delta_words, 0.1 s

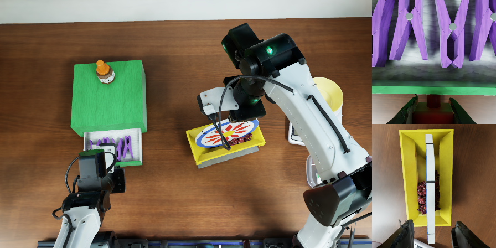R 104 685 285, -17 99 -2, -26 -3 97, 30. L -224 880 185, -4 88 47, 100 1 7, 28. Camera 906, -1 94 35, 100 1 0

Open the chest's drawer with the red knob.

R right 0 tipaway 0 close 1 L right 1 down 1 near 11 tipaway 0 close 7
